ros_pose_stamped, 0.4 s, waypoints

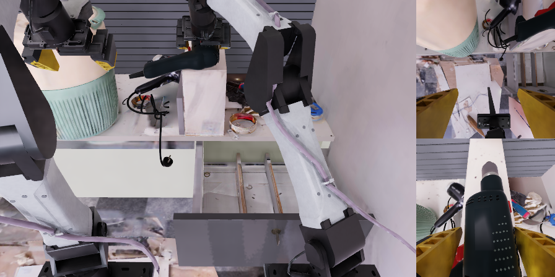R 526 19 253, 68 0 -74, 0 -100 0, 82. L 278 253 307, 47 -2 -88, -1 -100 1, 94. Camera -253 -2 544, 79 1 -62, 1 -100 0
right_pose: {position: {x: 0.5263, y: 0.0192, z: 0.2533}, orientation: {x: -0.932, y: 0.000, z: -0.363, w: 0.001}}
right_gripper: {position: 0.0823}
left_pose: {position: {x: 0.2782, y: 0.2530, z: 0.3067}, orientation: {x: 0.970, y: -0.002, z: 0.242, w: 0.007}}
left_gripper: {position: 0.0940}

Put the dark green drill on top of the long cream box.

right_pose: {position: {x: 0.5283, y: 0.0152, z: 0.2493}, orientation: {x: -0.934, y: -0.002, z: -0.357, w: -0.005}}
right_gripper: {position: 0.0470}
left_pose: {position: {x: 0.2783, y: 0.2529, z: 0.3068}, orientation: {x: 0.970, y: -0.002, z: 0.242, w: 0.007}}
